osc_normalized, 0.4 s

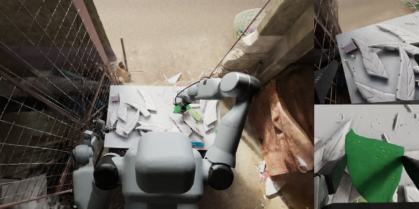R 415 -108 71, -1 21 -98, 100 -1 -1, 77. L 298 323 216, 78 -24 -58, -28 -96 2, 100. Camera 6 13 1389, 31 2 -95, 3 -100 -1

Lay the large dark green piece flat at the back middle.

[0.273, 0.258, -0.006, -0.004, -0.009, 0.024, -0.44, 0.000, 0.000, 0.000, 0.000, 0.000, 0.000, -1.00]
